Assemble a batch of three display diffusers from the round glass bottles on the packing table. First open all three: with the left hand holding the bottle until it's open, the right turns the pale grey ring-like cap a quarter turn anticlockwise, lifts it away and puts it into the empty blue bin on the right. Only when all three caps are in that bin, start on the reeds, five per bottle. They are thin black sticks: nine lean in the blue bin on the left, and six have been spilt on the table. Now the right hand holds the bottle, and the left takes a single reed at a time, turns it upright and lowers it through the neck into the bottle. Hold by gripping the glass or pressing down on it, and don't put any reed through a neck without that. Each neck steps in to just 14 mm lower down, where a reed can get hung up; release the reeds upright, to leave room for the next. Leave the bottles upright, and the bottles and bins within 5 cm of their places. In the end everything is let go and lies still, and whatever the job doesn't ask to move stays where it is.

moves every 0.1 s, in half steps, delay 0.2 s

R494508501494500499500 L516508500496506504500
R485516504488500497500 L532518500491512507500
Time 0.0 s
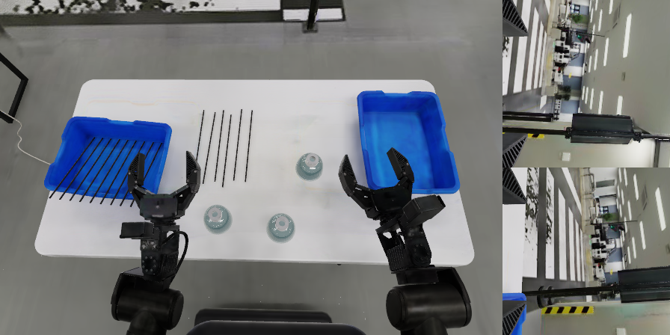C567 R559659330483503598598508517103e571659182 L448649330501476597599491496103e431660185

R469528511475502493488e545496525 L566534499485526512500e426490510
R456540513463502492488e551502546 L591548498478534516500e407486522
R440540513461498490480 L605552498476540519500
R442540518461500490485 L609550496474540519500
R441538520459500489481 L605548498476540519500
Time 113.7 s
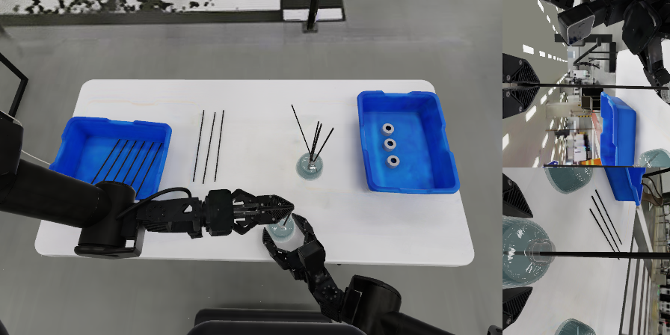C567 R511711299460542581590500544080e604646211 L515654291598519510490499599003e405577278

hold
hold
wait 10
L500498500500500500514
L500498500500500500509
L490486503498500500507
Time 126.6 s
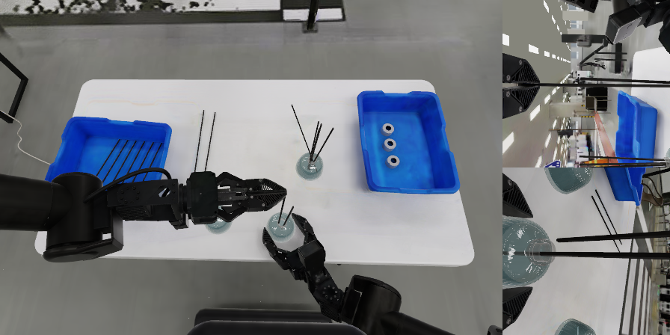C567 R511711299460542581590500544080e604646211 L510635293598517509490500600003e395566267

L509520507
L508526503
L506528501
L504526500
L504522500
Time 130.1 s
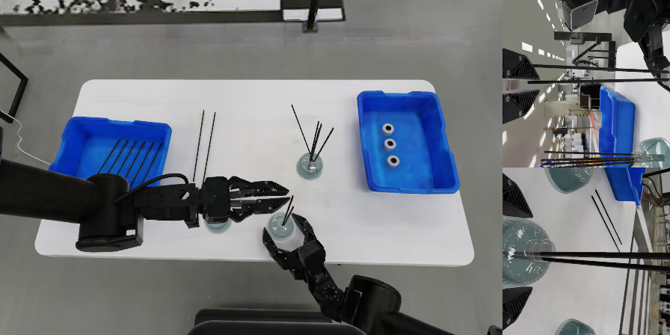C567 R511711299460542581590500544080e604646211 L511652298596524511489498599011e400572273

L426504528527492549500
L422518530530494552500e514410449
L421524525530498552500e521424456
L419528525531500550500
L415532523531502550500
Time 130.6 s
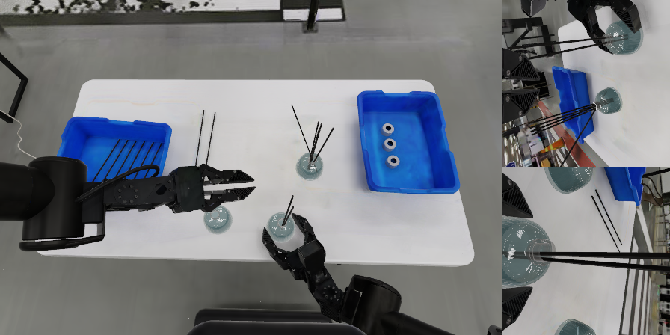C567 R511711299460542581590500544080e604646211 L491654306576558528490468594011e402549261

L407536520531504550500
L403536517531508550500
L396538513529512549505
L390540510529514549505e524486501
L379540507527518547505e510498503
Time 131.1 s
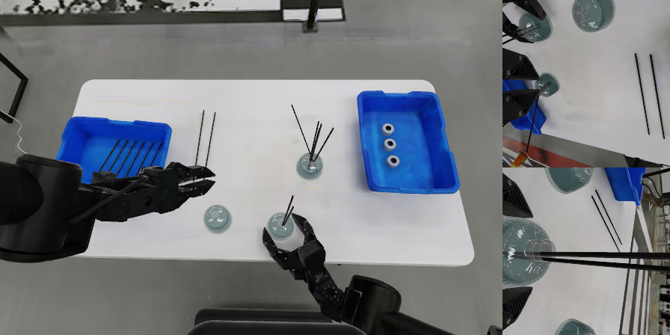C567 R511711299460542581590500544080e604646211 L467663313548575545516442580012e412538258

L375538500525522545500
L364538495523524545500
L358536488521528545500
L353534484518530540500e488524519
L351530481512534538500e485530525
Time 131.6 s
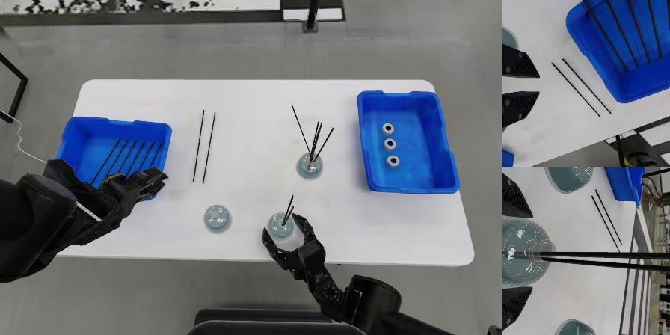C567 R511711299460542581590500544080e604646211 L435671316528577557557438554017e416538261

L345524481510534535500
L343522481508538535500
L344526475502542532500e534580576
L344524475500544532500e550614594
L373540480495542530500
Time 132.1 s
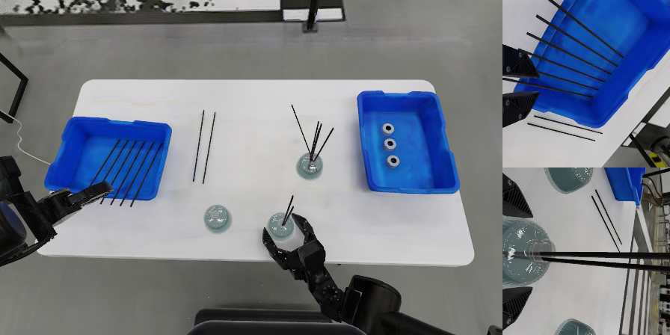C567 R511711299460542581590500544080e604646211 L399676312527578557586454521017e416550270

L399552487491534523500
L448540500495520511500e503580530
L480530502497506506500
L496516500
L498506500e508512505
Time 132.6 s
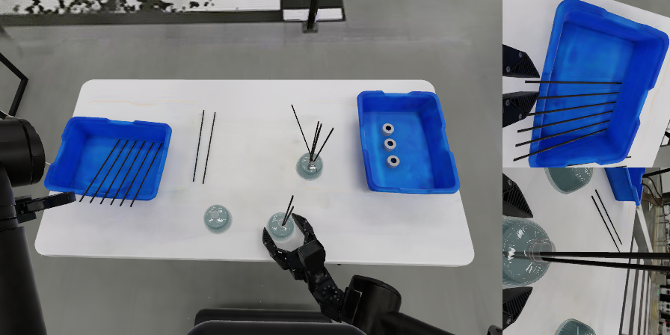C567 R511711299460542581590500544080e604646211 L380684310528584547595469500017e421570283

Le508508505
hold
L496500498
L496498498
hold
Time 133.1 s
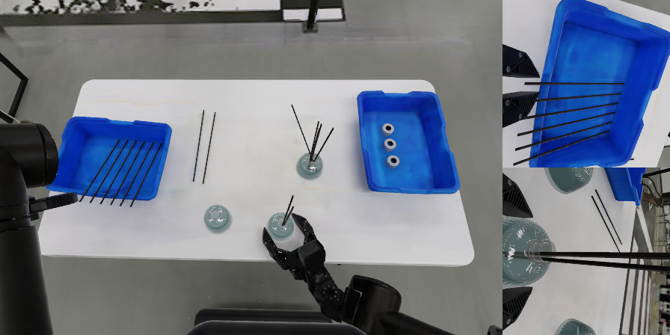C567 R511711299460542581590500544080e604646211 L380685311527584547595469500017e422573284

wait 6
L502508502
L506516505
L511530507e519540514
L513538509e522550517
L514538504
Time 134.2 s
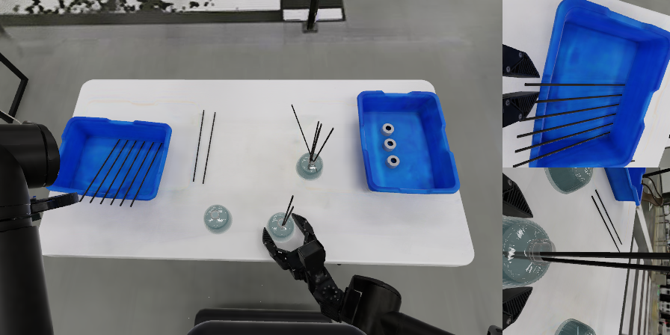C567 R511711299460542581590500544080e604646211 L380687312526583548595469501017e423575285

L510526503
L504512504500500500483
L502506502500500500483e509516505
L500502502500500500490e510514503
L500504498
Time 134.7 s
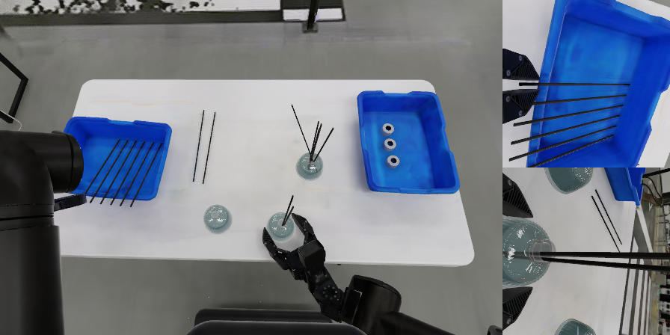C567 R511711299460542581590500544080e604646211 L382692312527584548595469500003e426580287

L502486498
L508470497498496500500
L530434499498488502498
L550406502498482502498
L575400512498474502498
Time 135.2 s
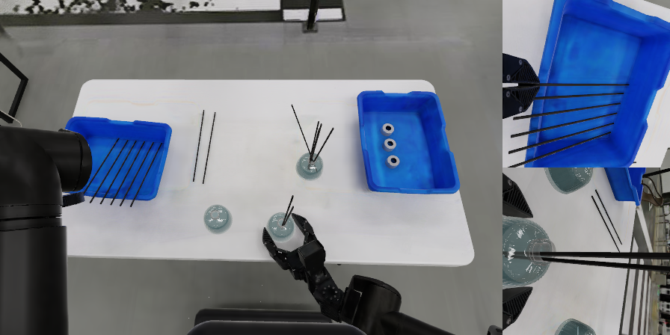C567 R511711299460542581590500544080e604646211 L385686312525585547595470504003e430572283

L595404519498466502498
L623408534498464498498
L631416539498464496498
L640424542497466494498e501400379
L644428542492464495498e503430398
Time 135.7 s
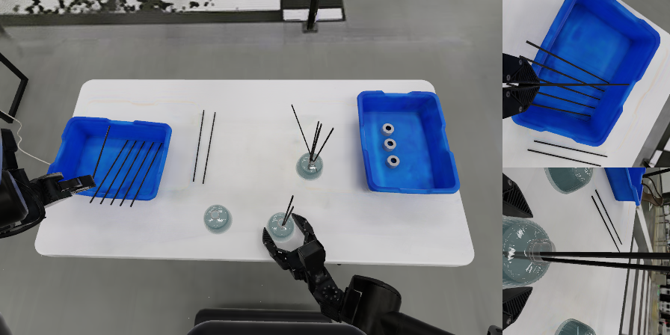C567 R511711299460542581590500544080e604646211 L406665316506588548590474535003e438536264

L650430547491464493498
L649430551493464493498
L643434552491464493498e510490479
L645436552489464491498e508500501
L645436552486460484498
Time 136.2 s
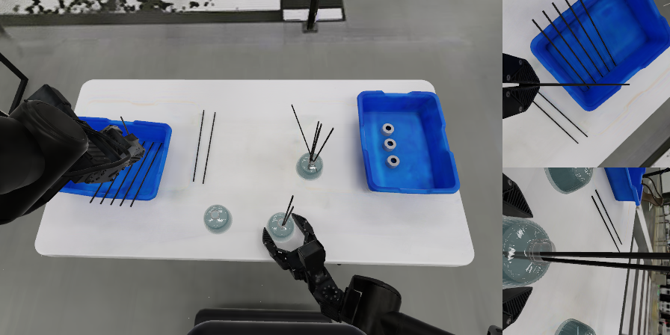C567 R511711299460542581590500544080e604646211 L439649325493592538568477569003e442524248

L646438548484458482498
L639438536482458478498e510522539
L639440519481458472498e506524541
L626444492480460464498
L614450470480464460498
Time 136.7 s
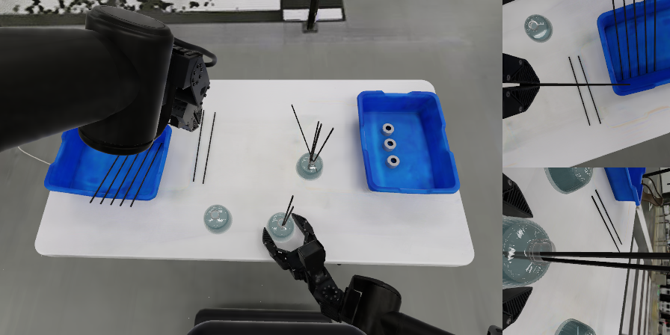C567 R511711299460542581590500544080e604646211 L472634333497598519530483594003e443526252

L587464443481472458498e439502503
L571474423483478456498e408502498
L560492398485484454498
L553504385489490455498
L548518377491496455498e382522479
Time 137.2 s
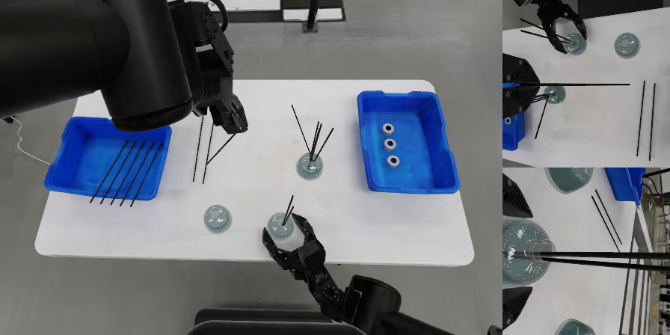C567 R511711299460542581590500544080e604646211 L494626318532594506500493600003e430529253

L548528375491498455498e383540489
L555534403494500465498
L557536438495502475498
L544524471498502486498
L527514489497502494498
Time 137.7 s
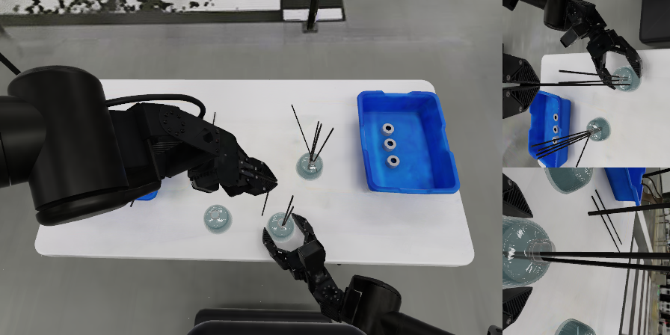C567 R511711299460542581590500544080e604646211 L508632294562579504495499600003e410534251

L516502500
L508500503
L506496501
L504496500
L504496500
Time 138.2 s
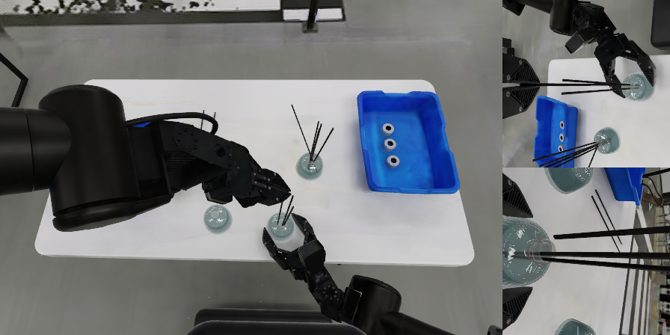C567 R511711299460542581590500544080e604646211 L511634293564577502496500600003e411536255

L504496502
L504496502
L504496502
L502498500
L502498500
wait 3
L504502502
L506506505
L507516507
L509524507
L508530505
L504530502
L498530504
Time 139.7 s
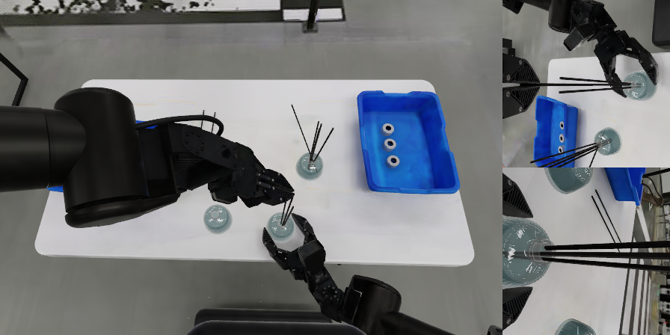C567 R511711299460542581590500544080e604646211 L513639294564577502496500600003e413538258

L496528504
L491528509498500498498
L486528517
L486530515
L491530509498498498498
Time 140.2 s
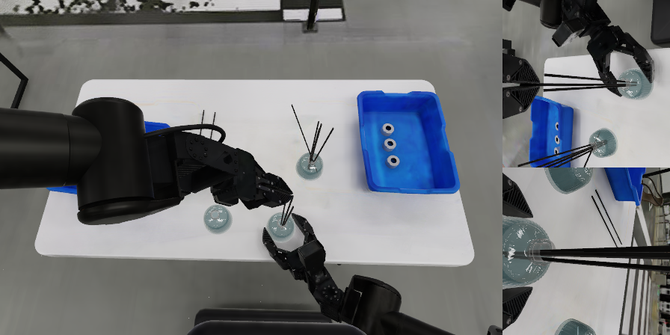C567 R511711299460542581590500544080e604646211 L511646296565576502497501600003e413541263

L493532507
L495534506
L498526504
L498518504
L498508504
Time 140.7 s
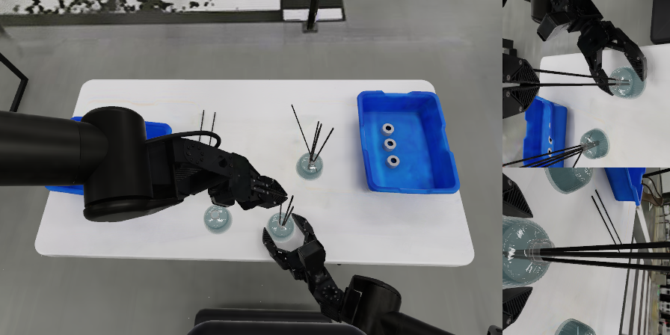C567 R511711299460542581590500544080e604646211 L511653296566575501496502600003e412546266

L498504504
L500502504
L500502504
L498502504
L498502504
L498502504
L498502504
L498500504
L498500504
L500500504
L500500504
L498500504
L498500504500500502514
L500498504500500502509
L488486503500500502507
L478474500502500502500
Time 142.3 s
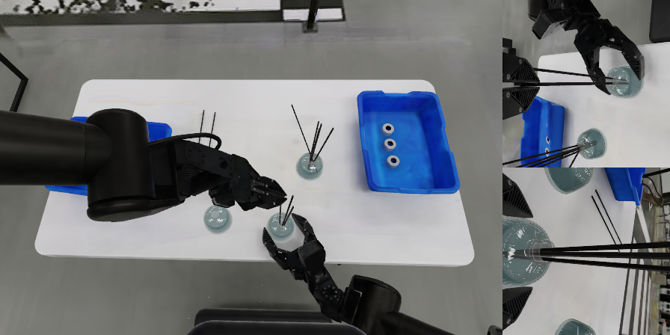C567 R511711299460542581590500544080e604646211 L510654297565576501496502600010e412545266

L438476511512502517500
L405486520519506532500
L386510530528510541500
L378536531533514546500
L373554522533520546500
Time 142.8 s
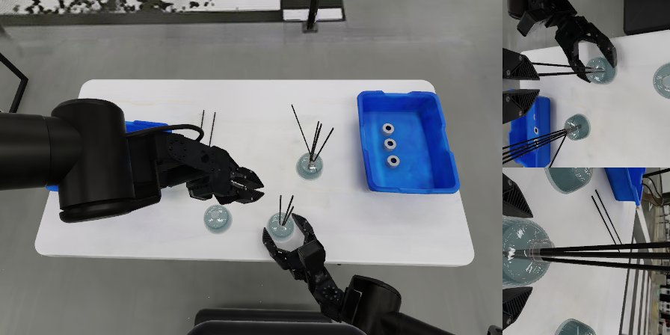C567 R511711299460542581590500544080e604646211 L493651302550586510501487599011e410539258

L371556520531524544500
L366558511530526542505
L362556509532530540505
L359552500528534535505e471510491
L360550494525536531500e465512490
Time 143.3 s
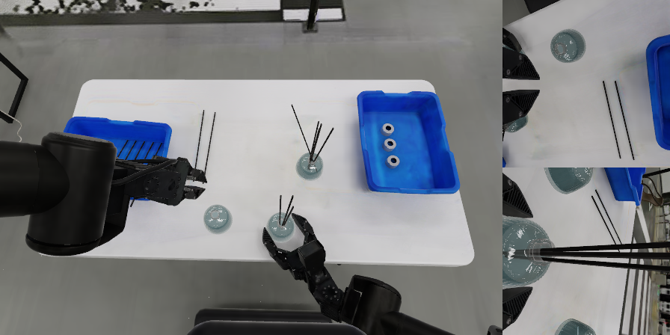C567 R511711299460542581590500544080e604646211 L460664309520592533534462586015e411535254

L362542491521536527500
L363538487519538524500
L359532484518540522500
L351532481516542522500
L363524487514538520500e544516553
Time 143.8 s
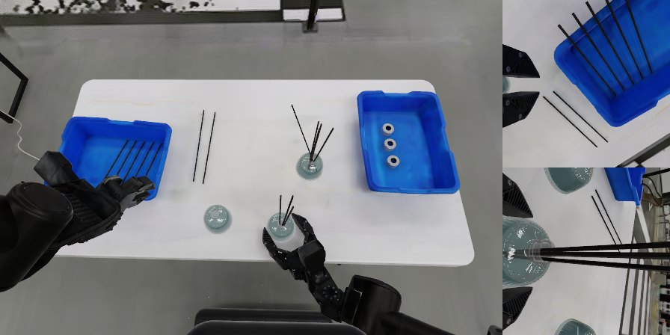C567 R511711299460542581590500544080e604646211 L427673310515586548572457555017e410538256

L381520487510532517500e588536594
L383520487508540519500
L375526484506546519500
L386540493504542517500e526630591
L407550502502538514500e495626564
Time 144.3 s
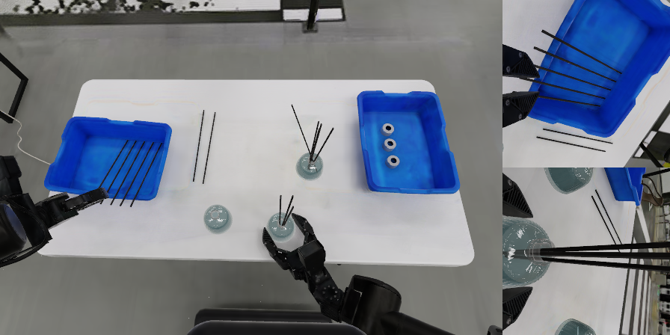C567 R511711299460542581590500544080e604646211 L398677308524582552591462518017e421549272

L449544506501524510500
L479530508499510506500
L499512508e513526511
L500504504e513518509
L500504498
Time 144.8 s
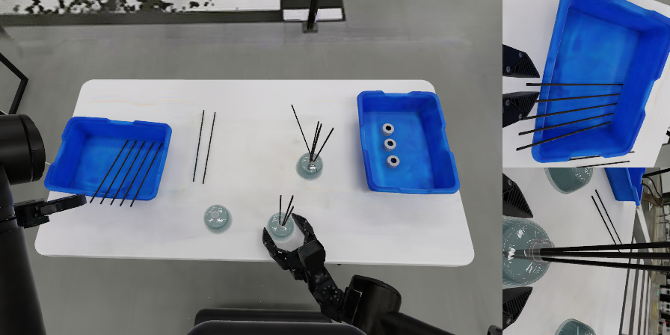C567 R511711299460542581590500544080e604646211 L386685310528583549595468500017e423568283

hold
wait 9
L502506502
L506514505
L509526507e519536514
L511536509e520546516
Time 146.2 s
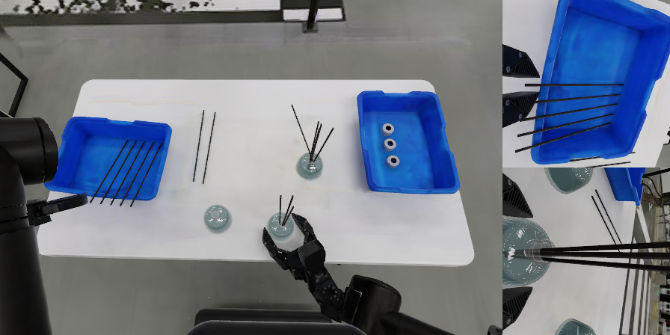C567 R511711299460542581590500544080e604646211 L387686310527583548595469500017e425571284

L516536504
L510524503
L504510504500500500483
L502504502500498500483
L500500500500498500490e510510503
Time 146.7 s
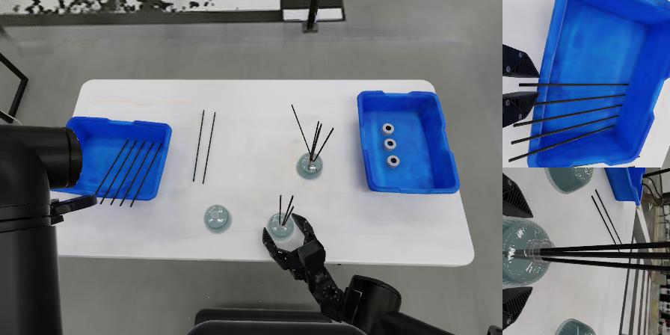C567 R511711299460542581590500544080e604646211 L389693311528583548595469500011e427577286

Le510512503
L503486494
L507468495500496500500
L527432497498488500498
L547406497496482500498
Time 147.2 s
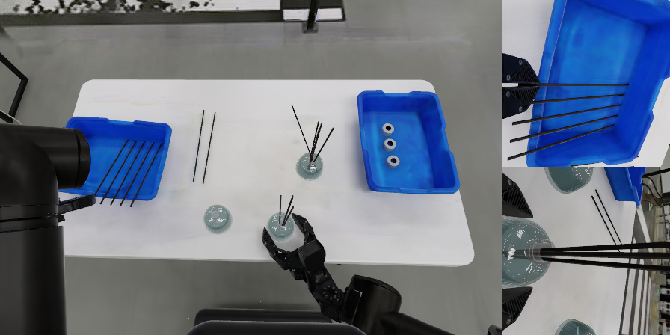C567 R511711299460542581590500544080e604646211 L390690311527583549595469501003e430571284

L568396508494476501498
L589400512494468499498
L614400527494466497498
L626406528492464495498
L633408537493464493498e499402367
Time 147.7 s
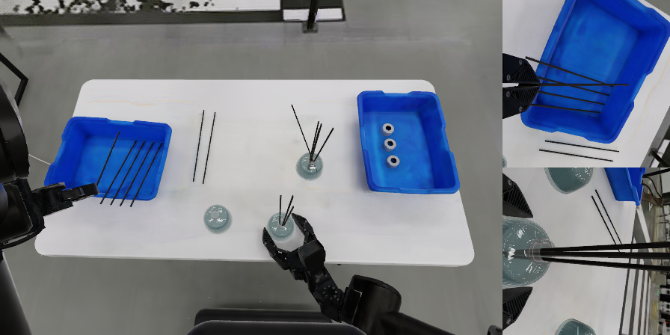C567 R511711299460542581590500544080e604646211 L406669311512588546592473529003e437541268

L637416537491464493498e502434392
L640420546489464493498
L639422550489464495498
L635426553487462492498e510492481
L635428553485460490498e506502505
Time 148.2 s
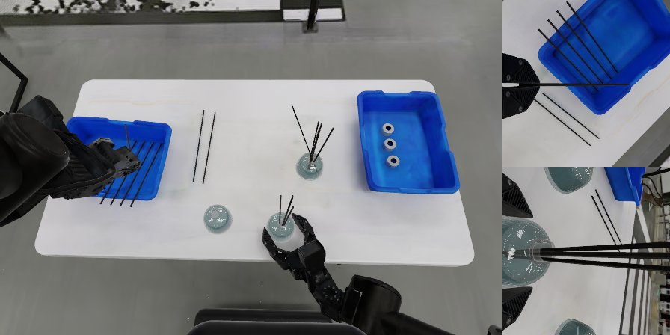C567 R511711299460542581590500544080e604646211 L437649320498593537572476565003e441523246

L633430557483458488498
L635434555481456486498
L625438550482454482498e512528554
L620442540481454476498e506534559
L609452512479456470498
